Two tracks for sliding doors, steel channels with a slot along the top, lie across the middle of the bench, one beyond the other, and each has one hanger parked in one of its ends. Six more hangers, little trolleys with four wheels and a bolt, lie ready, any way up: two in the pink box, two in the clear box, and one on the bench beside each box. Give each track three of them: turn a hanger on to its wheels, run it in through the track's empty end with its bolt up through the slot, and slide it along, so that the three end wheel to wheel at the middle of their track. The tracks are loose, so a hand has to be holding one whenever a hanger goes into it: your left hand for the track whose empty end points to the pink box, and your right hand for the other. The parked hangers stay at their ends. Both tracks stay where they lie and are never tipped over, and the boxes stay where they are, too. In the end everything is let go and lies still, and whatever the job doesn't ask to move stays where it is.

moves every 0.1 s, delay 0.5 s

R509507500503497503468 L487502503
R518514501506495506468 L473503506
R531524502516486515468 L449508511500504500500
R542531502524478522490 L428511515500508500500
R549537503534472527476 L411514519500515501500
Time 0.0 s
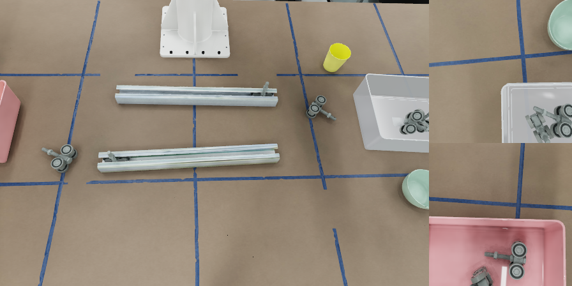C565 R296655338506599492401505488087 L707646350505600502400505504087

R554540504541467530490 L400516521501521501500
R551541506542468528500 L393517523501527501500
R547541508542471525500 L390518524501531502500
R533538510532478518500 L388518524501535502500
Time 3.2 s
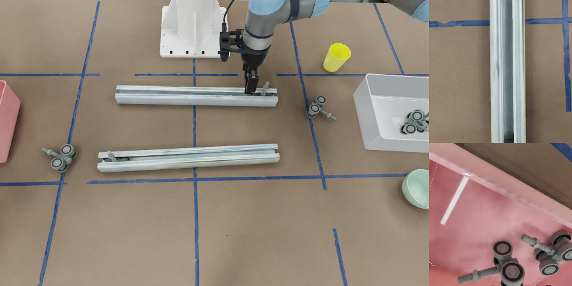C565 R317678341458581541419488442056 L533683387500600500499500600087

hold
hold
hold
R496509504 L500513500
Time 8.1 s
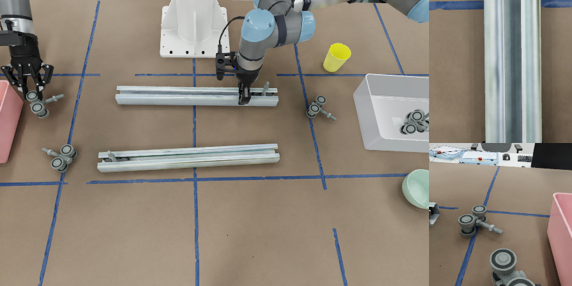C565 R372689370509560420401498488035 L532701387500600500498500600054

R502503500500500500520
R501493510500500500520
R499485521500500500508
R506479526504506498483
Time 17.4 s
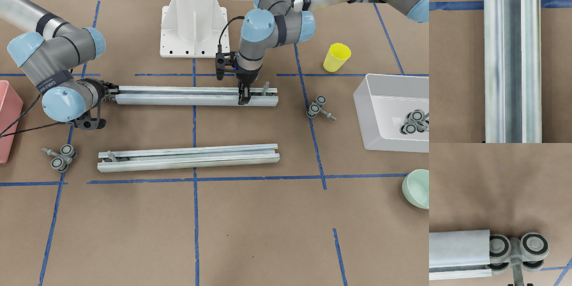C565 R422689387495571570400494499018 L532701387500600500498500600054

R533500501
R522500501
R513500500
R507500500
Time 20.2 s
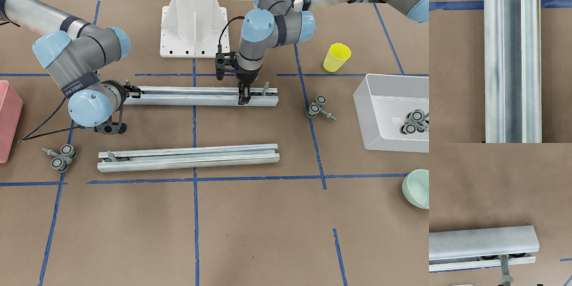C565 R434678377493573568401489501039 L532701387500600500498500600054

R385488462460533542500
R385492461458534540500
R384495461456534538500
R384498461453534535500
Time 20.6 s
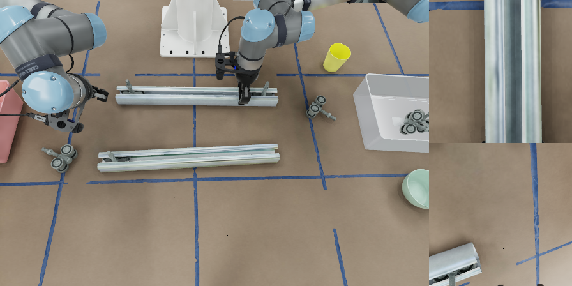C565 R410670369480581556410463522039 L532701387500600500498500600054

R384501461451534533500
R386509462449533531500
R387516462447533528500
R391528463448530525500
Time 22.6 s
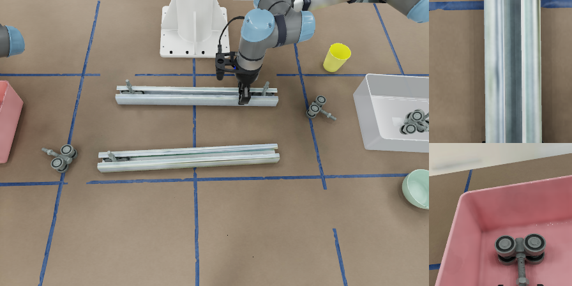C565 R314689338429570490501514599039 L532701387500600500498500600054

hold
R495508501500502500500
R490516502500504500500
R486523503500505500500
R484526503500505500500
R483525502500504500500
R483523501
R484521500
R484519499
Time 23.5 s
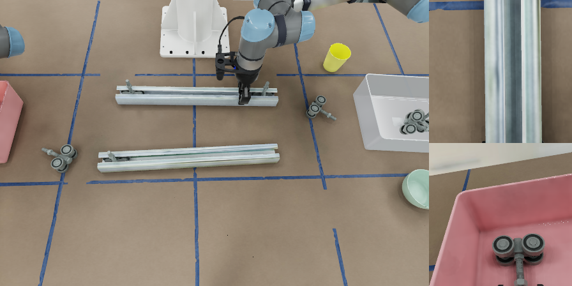C565 R312691339429570492502514599039 L532701387500600500498500600054

R489513499500501500484
R493508499500500500484
R497504499500500500461
R499502499500500500461
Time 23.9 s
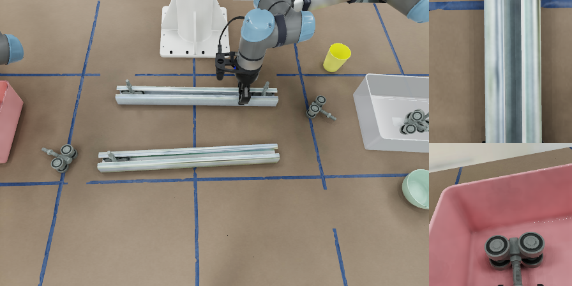C565 R308697339429570494505514599039 L532701387500600500498500600054

R500501499500500500468
R500500499500500500477
R501500499500500500482
R501500499500500500482
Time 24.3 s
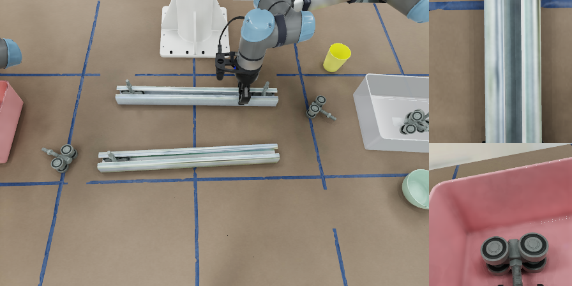C565 R305700339429570494506514599033 L532701387500600500498500600054

R501500499500500500482
hold
R501486500
R501473500
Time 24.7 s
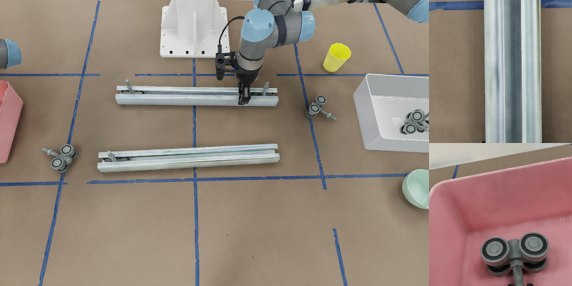C565 R305700339428570495506514599018 L532701387500600500498500600054

R510451504504498498490
R517434509508497496490
R533424517518492491490
R547418524526488487490
R562421531535482482490
R572425536541478477490
R584437540544474473490
R591447544545472469490
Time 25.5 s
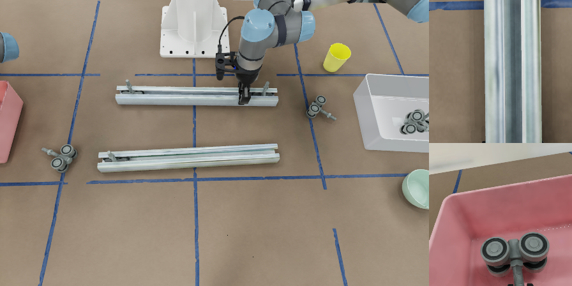C565 R308689340430571496504509599018 L532701387500600500498500600054

R597460547544470466490
R601470548543469464490
R604480549541468461490
R606487550539468459490
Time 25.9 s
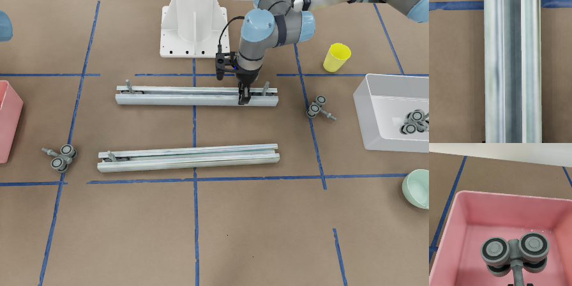C565 R323671348441580510489480597018 L532701387500600500498500600054

R607496550537468457490
R607503550535469455490
R605514549532469453490
R603524548530470451490
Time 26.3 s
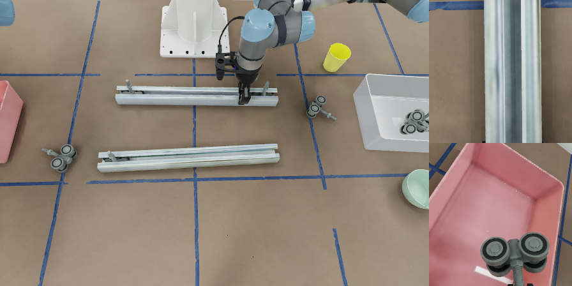C565 R347662359460587529457454578018 L532701387500600500498500600054

R597539546526473453490
R592551543523476455490
R583559537518482464490
R575564532513486472490
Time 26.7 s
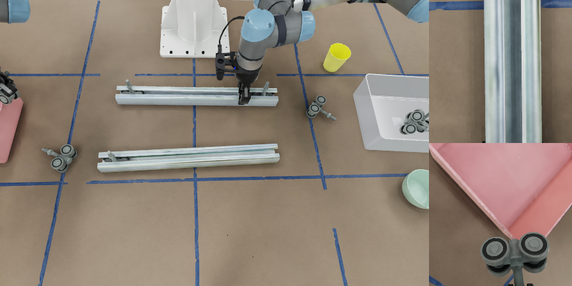C565 R369661369479586546427455551018 L532701387500600500498500600054

R560558523508492482490
R548550516505495489490
R531534510503498494490
R519521506502499497490
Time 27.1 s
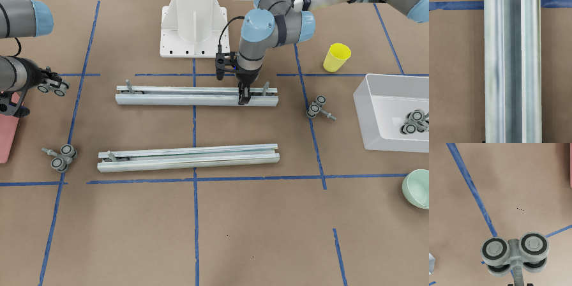C565 R395671381500576565404483521018 L532701387500600500498500600054

R510511503
R505506502
R503503501
R502501501
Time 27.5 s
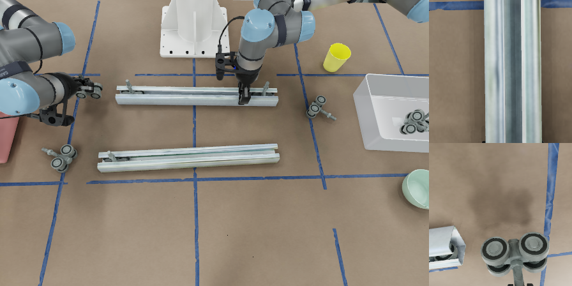C565 R409685386507571570401497513018 L532701387500600500498500600054

hold
hold
hold
hold
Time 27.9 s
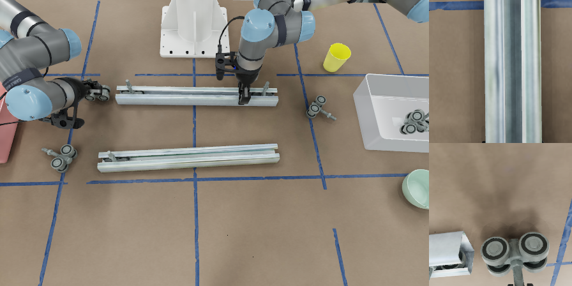C565 R412688387507571570401498513018 L532701387500600500498500600054

hold
R505502500499500501490
R511505500498500502490
R517506501498500503490
R521507501498500503490
R523505501
R524504501
R526502500
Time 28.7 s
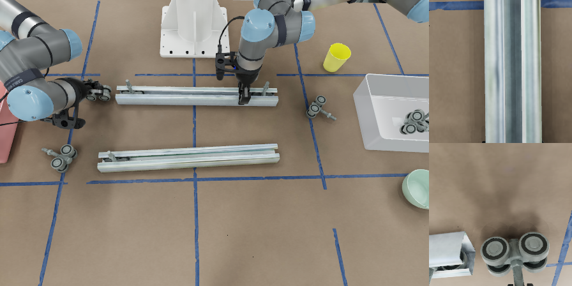C565 R413688387507571570401497513018 L532701387500600500498500600054

R529501500
R533501500
R538501501
R542501501
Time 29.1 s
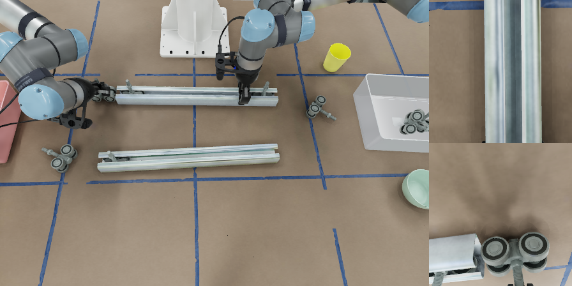C565 R418689387506572569401495513018 L532701387500600500498500600054

R545501501
R544501501
R542500501
R531500500
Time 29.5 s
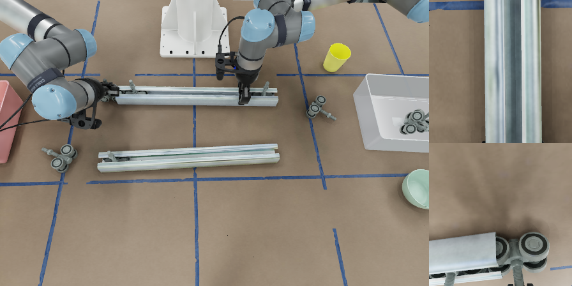C565 R425689387505572569401495513018 L532701387500600500498500600054

R520500500
R511500500
R505501500
R502501500
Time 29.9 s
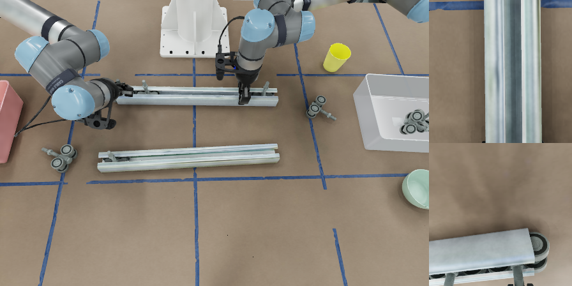C565 R435690388505572569401495513018 L532701387500600500498500600054

hold
hold
hold
hold
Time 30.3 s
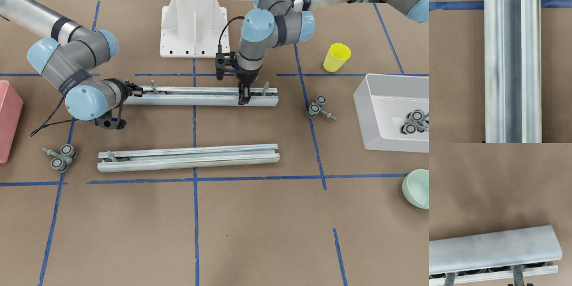C565 R440689388505572569401495513018 L532701387500600500498500600054

hold
R500500500500500500522
R500500500500500500522
R499491491500500500522
R498481482500500500522
R489470469498498498521
R480461458496497495506
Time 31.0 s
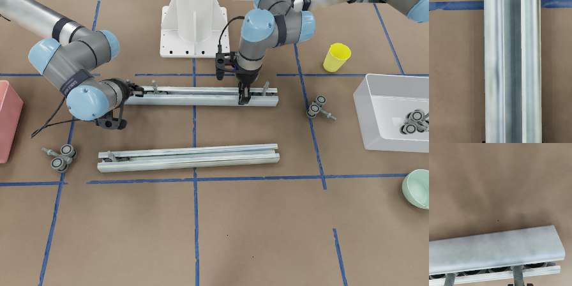C565 R441690388505572569401495513018 L532701387500600500498500600054

R464461453486489487500
R450464451477482480500
R440472451467474474500
R434479451460468471500
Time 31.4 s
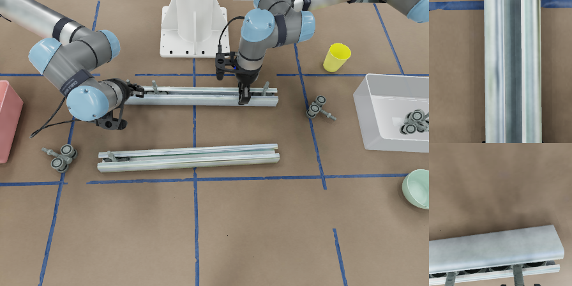C565 R440687385505572569401495513040 L532701387500600500498500600054

R433486452456463472500
R432490452453460473500
R432493452451458477500
R432494452450456480500
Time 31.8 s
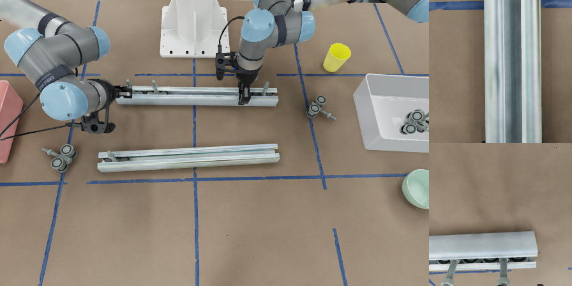C565 R432679374507579560400508502039 L532701387500600500498500600054

R432497452449456485500
R432499452448455489500
R433504453448456493500
R433509453447457497500
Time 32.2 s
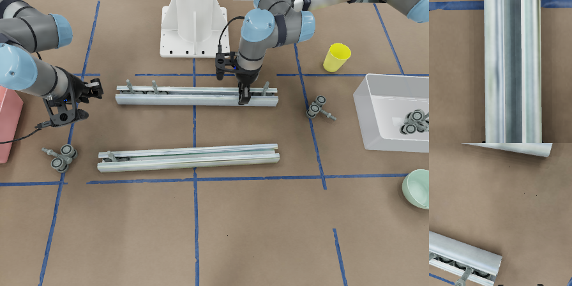C565 R415677363514594531409525466039 L532701387500600500498500600054

R438518456454463500500
R442525459461470502500
R458529467472479502500
R472532473482487502500
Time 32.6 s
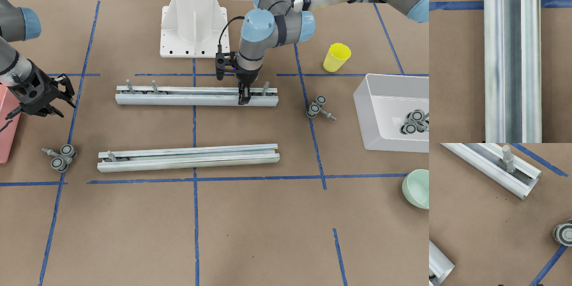C565 R399677352521598496433512427039 L532701387500600500498500600054

R484525482490493502500
R491517489495496501500
R496509494498498501500
R498504497
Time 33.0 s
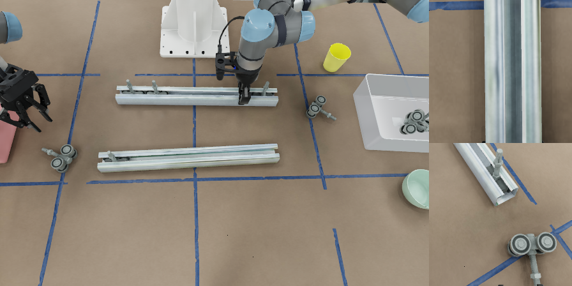C565 R385682341527591467457481412039 L532701387500600500498500600054

R499502499
hold
hold
hold
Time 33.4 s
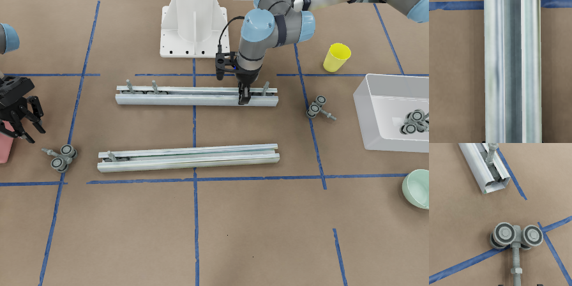C565 R382688337528588462463473411039 L532701387500600500498500600054

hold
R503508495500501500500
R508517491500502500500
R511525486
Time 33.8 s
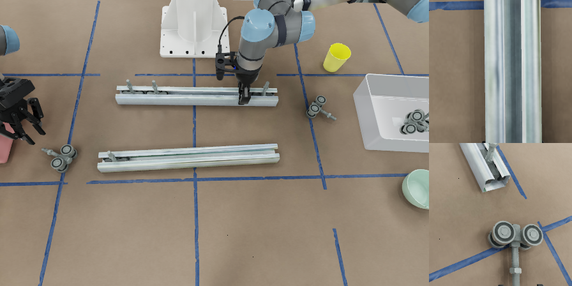C565 R381688336528588462464473411039 L532701387500600500498500600054

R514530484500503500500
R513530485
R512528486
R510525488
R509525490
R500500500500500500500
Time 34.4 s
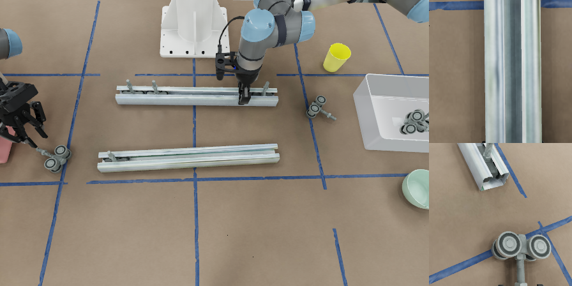C565 R383692334527588461462473411039 L532701387500600500498500600054

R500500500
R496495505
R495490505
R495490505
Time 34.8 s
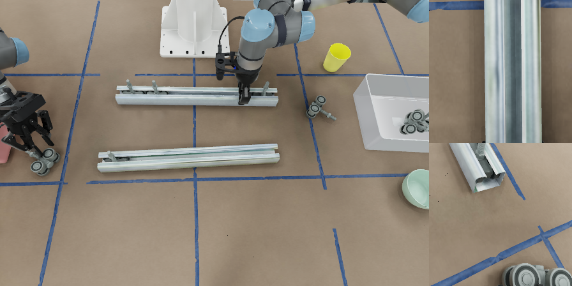C565 R385696331527587460461472412040 L532701387500600500498500600054

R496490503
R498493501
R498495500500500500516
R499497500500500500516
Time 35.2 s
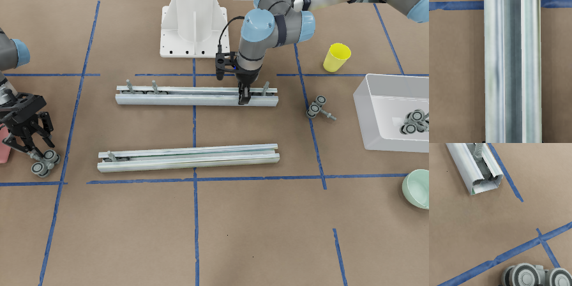C565 R385695330527587460461471412039 L532701387500600500498500600054

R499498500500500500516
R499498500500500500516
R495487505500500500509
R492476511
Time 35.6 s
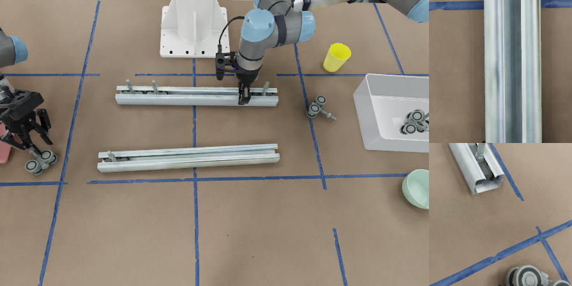C565 R385694331527588460461472412039 L532701387500600500498500600054

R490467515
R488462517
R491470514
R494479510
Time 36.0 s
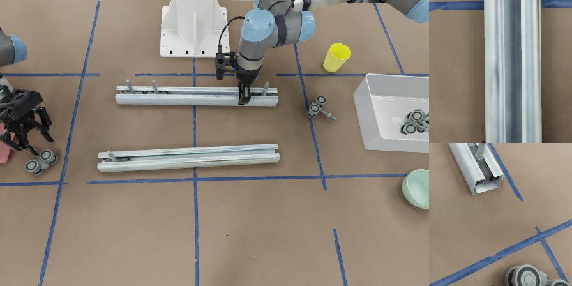C565 R384693331527588460461472412055 L532701387500600500498500600054

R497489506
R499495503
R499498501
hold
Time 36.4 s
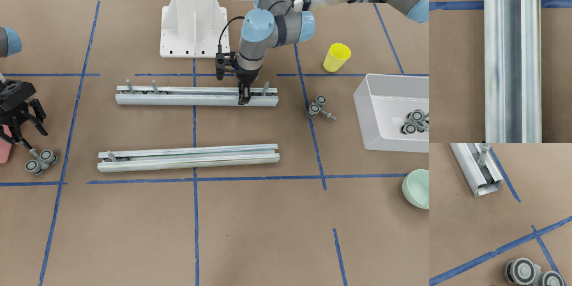C565 R382685335527588460461472412055 L532701387500600500498500600054

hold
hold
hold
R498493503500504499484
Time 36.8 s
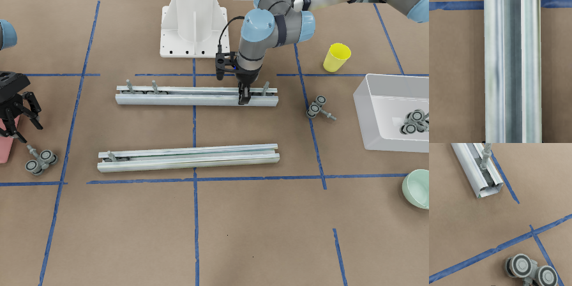C565 R381682336527588460461472412055 L532701387500600500498500600054

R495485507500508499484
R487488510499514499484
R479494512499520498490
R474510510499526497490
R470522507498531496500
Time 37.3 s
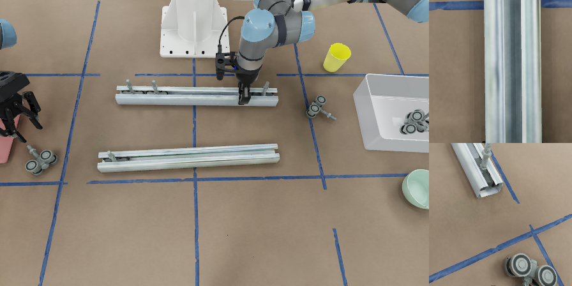C565 R381682336527588460461472412055 L532701387500600500498500600054

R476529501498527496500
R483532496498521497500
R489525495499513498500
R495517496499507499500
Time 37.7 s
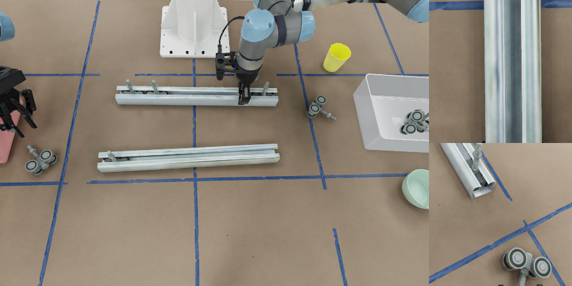C565 R377679338523587456450472418039 L532701387500600500498500600054

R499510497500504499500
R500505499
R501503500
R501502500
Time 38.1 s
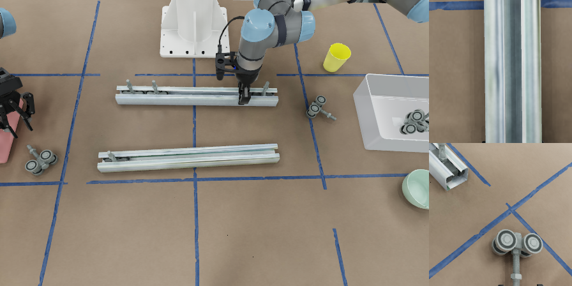C565 R372686338515586451433472431039 L532701387500600500498500600054

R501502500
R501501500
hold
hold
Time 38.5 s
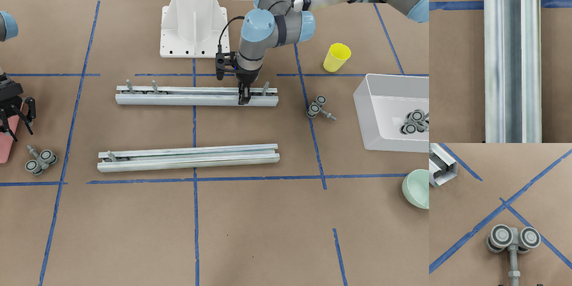C565 R371688338514586450431473433039 L532701387500600500498500600054

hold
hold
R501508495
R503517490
